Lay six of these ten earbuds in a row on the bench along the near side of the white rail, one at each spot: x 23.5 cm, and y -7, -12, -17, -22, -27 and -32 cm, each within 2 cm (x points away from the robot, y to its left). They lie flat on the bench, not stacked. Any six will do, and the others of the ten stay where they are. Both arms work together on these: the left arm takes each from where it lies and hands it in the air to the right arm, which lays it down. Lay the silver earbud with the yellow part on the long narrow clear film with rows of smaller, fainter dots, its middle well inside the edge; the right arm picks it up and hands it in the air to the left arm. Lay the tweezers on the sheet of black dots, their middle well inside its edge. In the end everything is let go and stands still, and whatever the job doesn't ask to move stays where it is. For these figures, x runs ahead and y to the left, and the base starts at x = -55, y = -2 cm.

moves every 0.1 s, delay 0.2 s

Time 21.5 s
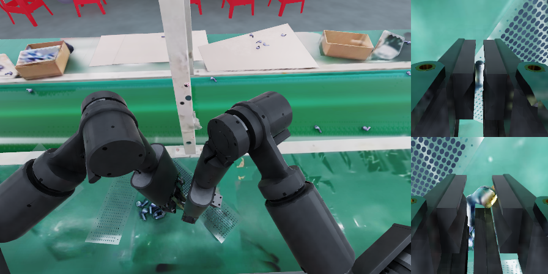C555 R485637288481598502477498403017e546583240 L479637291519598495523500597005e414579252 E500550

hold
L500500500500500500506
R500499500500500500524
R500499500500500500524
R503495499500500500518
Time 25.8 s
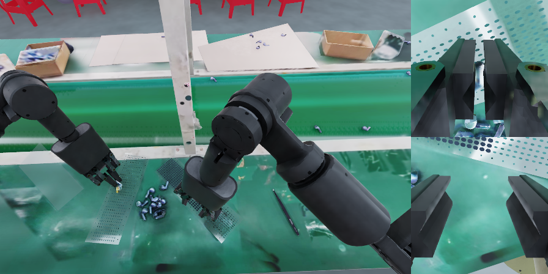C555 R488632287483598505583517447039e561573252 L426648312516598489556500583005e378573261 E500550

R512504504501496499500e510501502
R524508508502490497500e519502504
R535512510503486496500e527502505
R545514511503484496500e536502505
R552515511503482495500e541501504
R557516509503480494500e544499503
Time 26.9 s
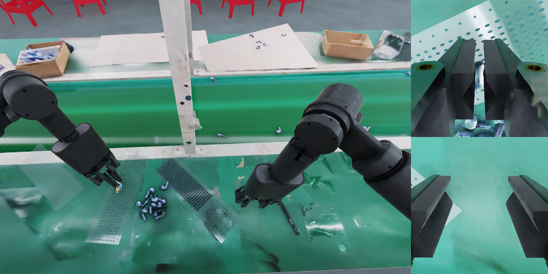C555 R531645293495600505600505502039e594573254 L426648312516598489556500583005e378573261 E500550

R542506493498486497500e531494493
R531505494499490498500e523495494
R518503496499495499500e513497496
R506501498e503499499
hold
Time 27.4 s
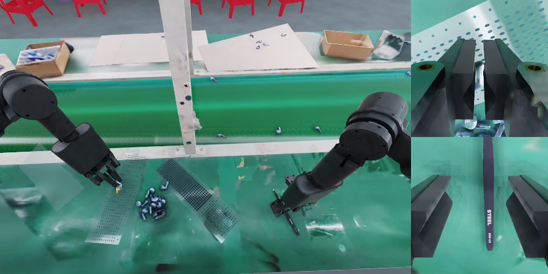C555 R552648289500600502596499528039e610570251 L426648312516598489556500583005e378573261 E500550

hold
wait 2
R501502501500499499485 L500502500
R501503501500498499485 L500504500
R501503501500499500490 L500505500
R500504501 L500504500
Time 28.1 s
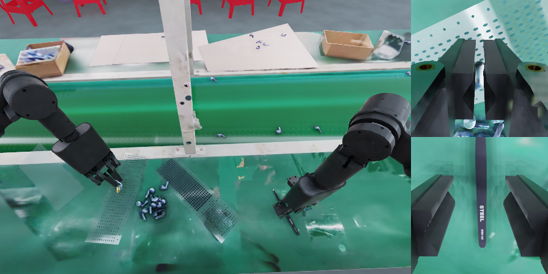C555 R553649289501600502595499530028e611570250 L427648312517598489555500583005e378573261 E500550

R500504501500499500500 L500504500
R500503501 L500503500
R500502500500499500500 L500503500
hold
R500502500
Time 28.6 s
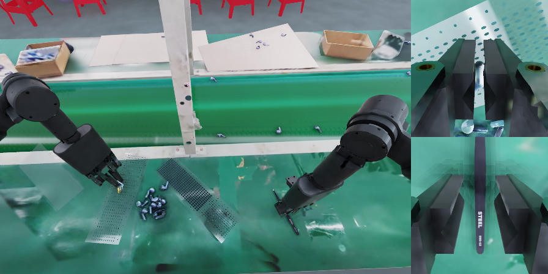C555 R553650290501600502595499532022e611570250 L427649312517598489555499583005e378574261 E500550

R500502500 L500501500
R500502500 L500502500
R500502501 L500502500
R500503500 L500502500
R500503500
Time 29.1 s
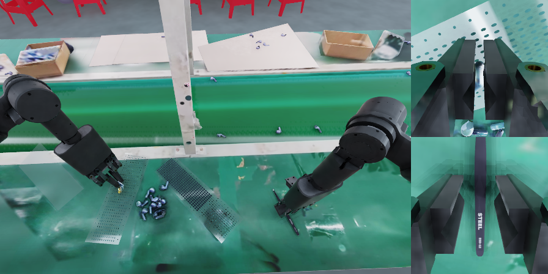C555 R553651290501600502595499532022e611571250 L427650312517598489555499583005e378574260 E500550

R500502500 L500501500
R500502500 L500502500
R500502500 L500502500
R500503500 L500502500
R500502500
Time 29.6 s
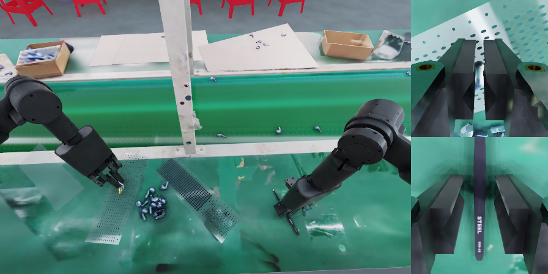C555 R553652290501600502595499532022e611571250 L427651312517598490555499583005e378574260 E500550

hold
hold
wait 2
R500500500500500500484 L500500500500500500535
R500500500500500500484 L500499500500500500535
R500500500500500500490 L500499500500500500527
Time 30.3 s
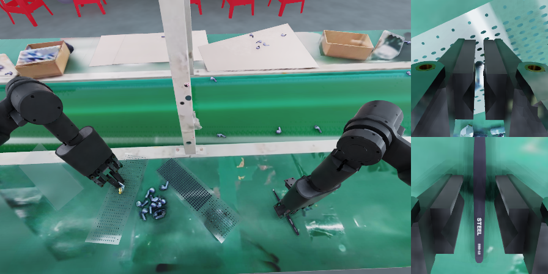C555 R553653290501600502595499532022e611571249 L427651312517598490555499583005e378575260 E500550

L500500500500500500509
hold
hold
R500494500 L500495500500500500539
R500488500 L499490500500500500539
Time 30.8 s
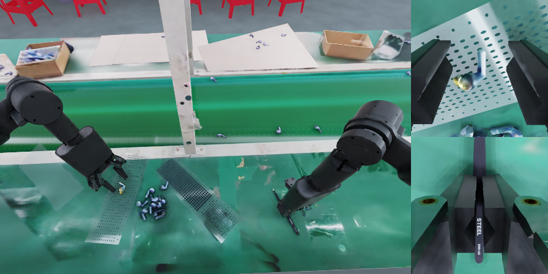C555 R553653290501600502595499532004e611571250 L427651312517598490555499583038e378575260 E500550

R500486500 L500489500500500500529
R499485500 L500489501500500500511
R500491501 L500493501
R500498501
hold
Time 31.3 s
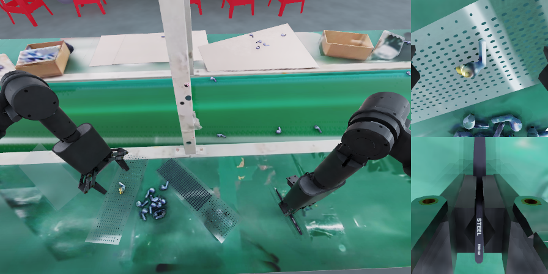C555 R554648289502600502595498533004e611569250 L427648312517598489556500583076e378574261 E500550

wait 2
R497499503501499501500e498500501
R486498513502498501500e489501504
R472498524503497502500e474501510
R460497531503495503500e464500512
R449495535504494504500e453498513
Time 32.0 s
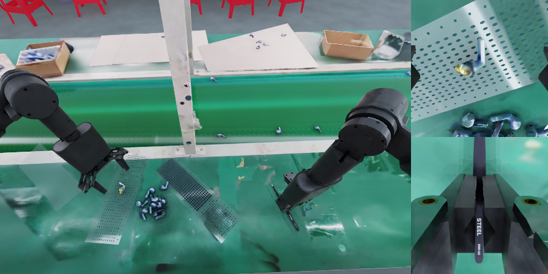C555 R550647293500600503594499534004e607569252 L427647312517598489556500583076e378573261 E500550

R443495532504493503500e447496511
R438495526503491502500e440493509
R434496518502490502500e436490505
R437498507501489501500e438488500
R440499497500487500500e440486496
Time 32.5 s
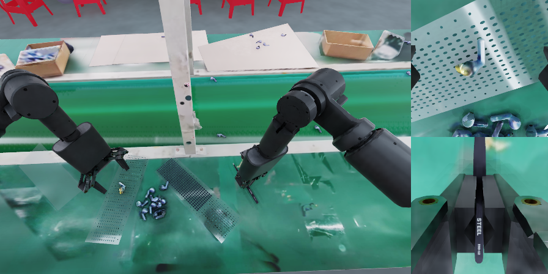C555 R525645309495599509589501546004e584568258 L427647312517598489556500583076e378573261 E500550

R445501488499487498500e442484492
R453502482499488498500e449485489
R461502480499489498500e460487489
R473502482499491498500e469488490
R484501489499495499500e482493494
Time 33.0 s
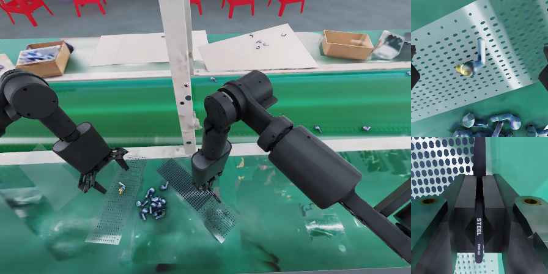C555 R495646307494600508576500565004e553561256 L427647312517598489556500583076e378573261 E500550

R494500496e491497497
hold
hold
hold
hold
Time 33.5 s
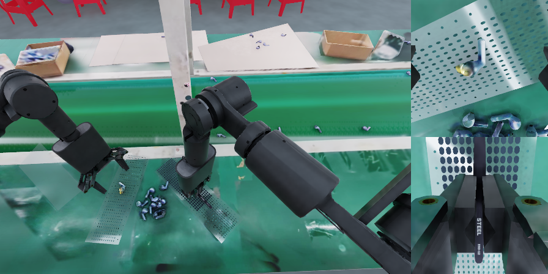C555 R488646303495600506571499571004e545557253 L427647312517598489556500583076e378573261 E500550

R500502500
R500504500
R500504500
R500503500
R499503500
R500503500
R500503500
R500502500
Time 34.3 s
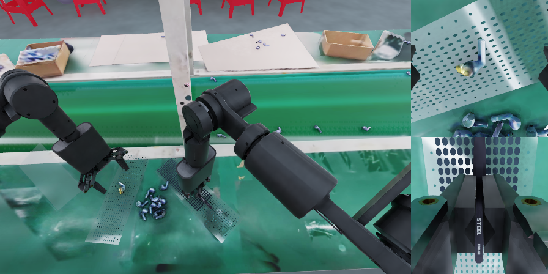C555 R488648303495600506571499571004e545558253 L427647312517598489556500583076e378573261 E500550

R500502500
R500502500
R500502500
R500503500
R499503500
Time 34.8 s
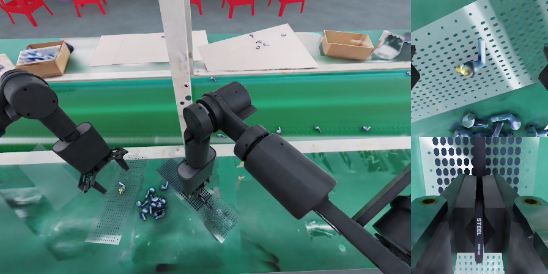C555 R488649303495600506571499571004e544558253 L427647312517598489556500583076e378573261 E500550

R500502500
R500502500
R500502500
R499502500
hold
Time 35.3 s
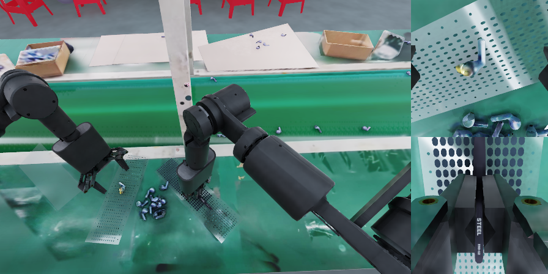C555 R488650303495600506571499571004e544558253 L427647312517598489556500583076e378573261 E500550

hold
hold
hold
R500499500500500500537
R500499500500500500537
R500500500500500500528
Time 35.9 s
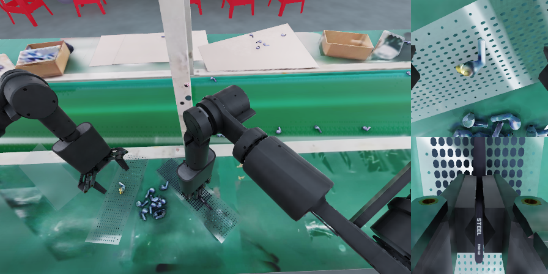C555 R488651303495600506571499571004e544558252 L427647312517598489556500583076e378573261 E500550

R500500500500500500509
hold
hold
R500494500
R500488500
R500486500
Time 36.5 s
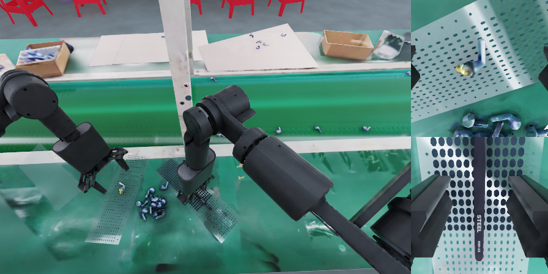C555 R488651303495600506571499571038e544558252 L427647312517598489556500583076e378573261 E500550

R501486500
R500486500
R500486501
R500486501
R501490500
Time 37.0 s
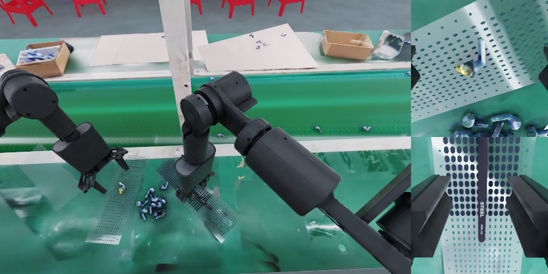C555 R488643302495600505570499571038e545557254 L427647312517598489556500583076e378573261 E500550

R500496500
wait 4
R500500499e500501500
R497498498500503501500e500502499
R494497497499506502500e499504498
R492495497499509502500e497505497
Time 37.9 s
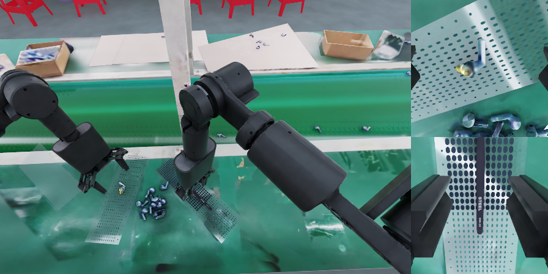C555 R487640303495600506571499570038e545556254 L427647312517598489556500583076e378573261 E500550

R490493496499512503500e498508496
R488490496499515505500e499511496
R489489497499518505500e499512495
R490488499499520505500e497511494
R494487501498523506500e497512494
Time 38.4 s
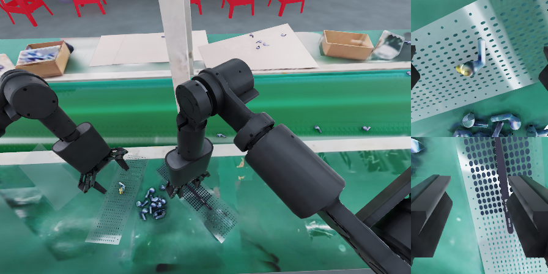C555 R482636301491599506583505555038e544559253 L427647312517598489556500583076e378573261 E500550

R498486503497526506500e497513493
R502487506496529506500e496512493
R507488508496532506500e496513492
R513489510495534506500e497514492
R519492510494535505500e497513492
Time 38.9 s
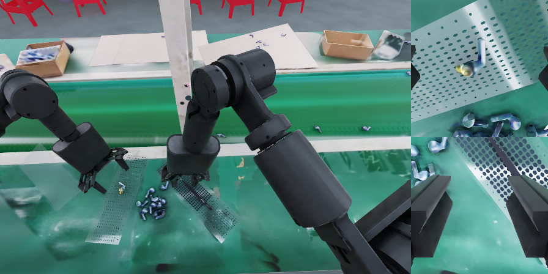C555 R481628303482598508598517504038e543566249 L427647312517598489556500583076e378573261 E500550

R524495510493537505500e497513492
R530498509492538505500e498514491
R535502506491538504500e498513491
R538504504491538503500e498513491
R539507501491537503500e499512491
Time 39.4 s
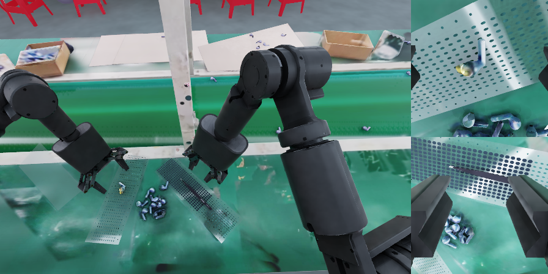C555 R494624308479597510574522437038e541573245 L427647312517598489556500583076e378573261 E500550

R540509498491536502500e499512492
R539512495491534501500e499510492
R536512492491531501500e499509493
R534512490491528500500e500508494
R529510490493523500500e500506495
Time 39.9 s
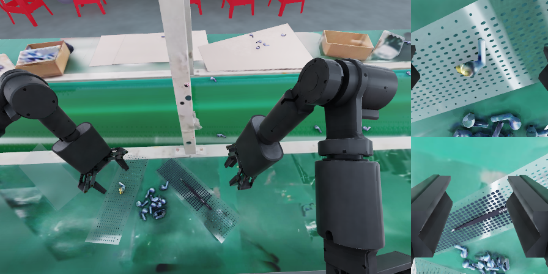C555 R513628308480598508521512403038e541579240 L427647312517598489556500583076e378573261 E500550

R523508491494519500500e500506495
R516507493496514500500e500504497
R509504496498507500500e500503498
R504502497e500501500
hold
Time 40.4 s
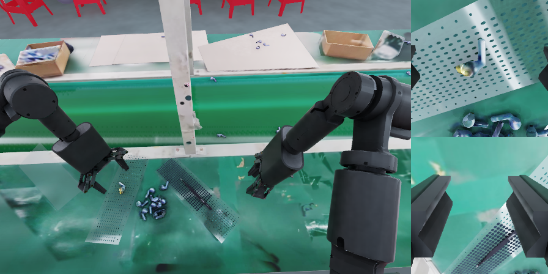C555 R526633303482598504480500402039e541582238 L427647312517598489556500583076e378573261 E500550

hold
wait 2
L500500500504523498500
L500500500508546495500
L499500500508551495500
L499500500508551495500
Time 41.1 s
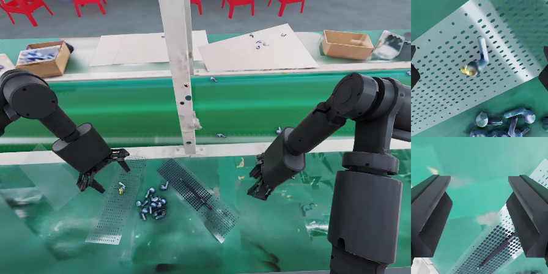C555 R527633302482598503478499402039e541583238 L427647312517598489568497573076e378573261 E500550

L500500500508550495500
L500500500508550495500
L500500501508551494500
L500500501509551494500
L500500500509550495500
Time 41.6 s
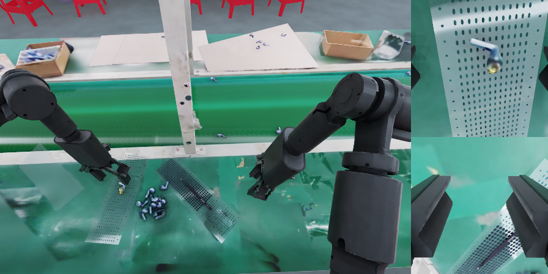C555 R527633302482598503478499402039e541583238 L427647311516598488593481470076e374568263 E500550

L499500500508550495500
L499499500508551494500
L500499500508551494500
L500500500508550495500e502502499
L500500500509550495500e502504499
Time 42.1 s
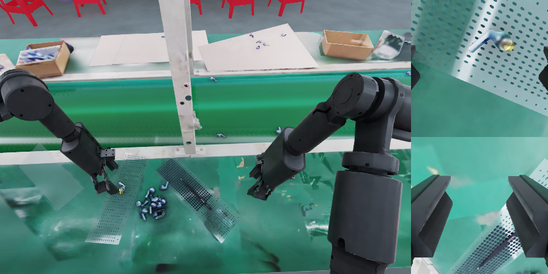C555 R527633302482598503478499402039e541583238 L426647311516598489531484406076e372566264 E500550

L501500500509551494500
L500500500508551495500
L499500501504527498500
L500499501501505499500e502503499
Le501505498
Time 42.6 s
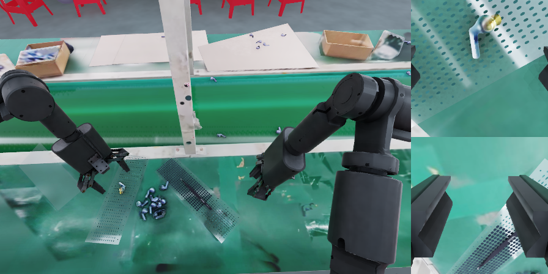C555 R527633302482598503478499402039e541583238 L426647311516598489434502425076e371565264 E500550

hold
hold
hold
L505503492500505502500e505505499
L520508473502518505500e517517496
L534509456504531507500e528530490
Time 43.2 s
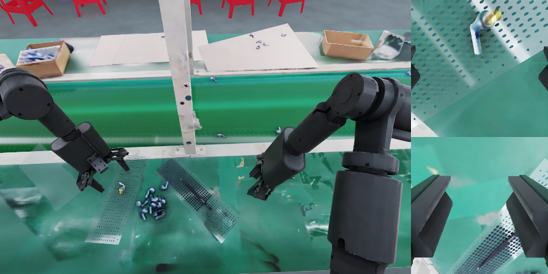C555 R527633302482598503478499402039e541583238 L426647311515598490432503427076e373567263 E500550

L544504446506538507500e538536485
L546496450508536505500e539535481
L541490460509528502500e534529481
L525490476506516500500e521517487
L510497490502506500500e509507494
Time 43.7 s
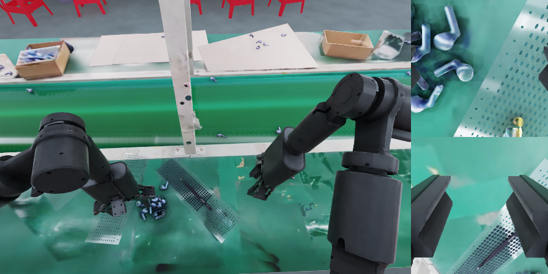C555 R527633302482598503478499402039e541583238 L445648289501600497403500476076e387580257 E500550

L502500498
hold
hold
hold
L500501500500501500460
L500502500500501500460
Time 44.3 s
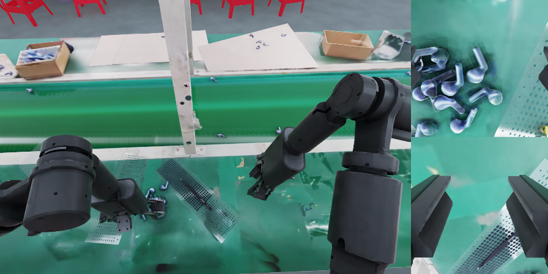C555 R527633302482598503478499402039e541583238 L450646284501600501401501487076e392585254 E500550

L500502500500501500460
L499502500500501500474e508509492
L500503500500500500493e509511490
L501503499
L500502500
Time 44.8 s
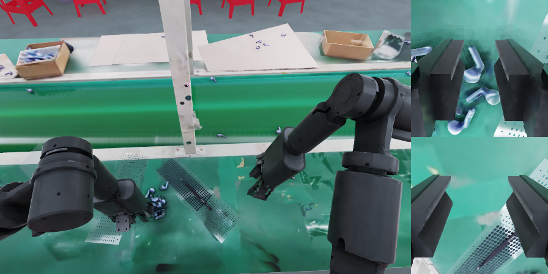C555 R527633302482598503478499402039e541583238 L449647284500600501401500488021e393586253 E500550

L500502500
L500502499
L500502500e505505495
L500502500e506506494
L500502499
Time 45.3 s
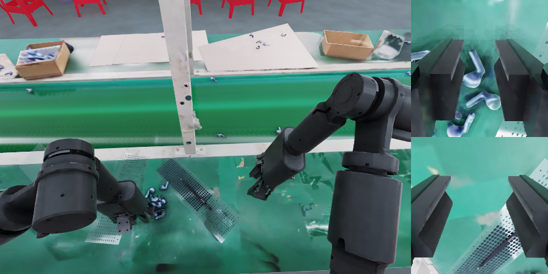C555 R527633302482598503478499402039e541583238 L449648284500600501401500488021e394588251 E500550

L500502500
hold
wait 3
L501502500
L501503500
L501503499
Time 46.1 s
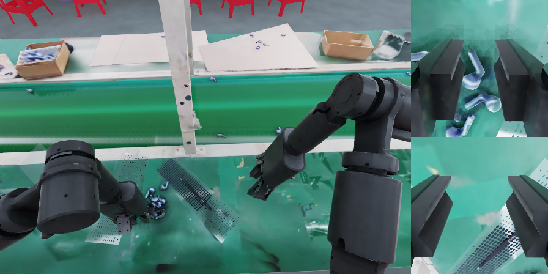C555 R527633302482598503478499402039e541583238 L449649284500600501401500488021e395589250 E500550

L501503499
L501503500
L501503500
L501502500
L501501500e505503496
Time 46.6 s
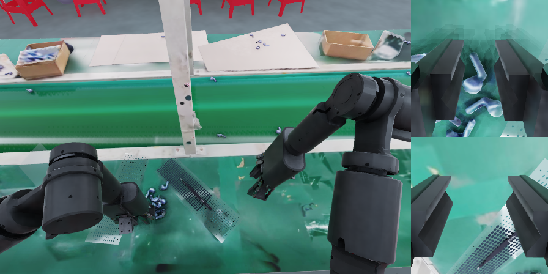C555 R527633302482598503478499402039e541583238 L449650284500600501401500487021e395590249 E500550

L501502500e505504495
L501503499
L499502500
L500502500
L500502500
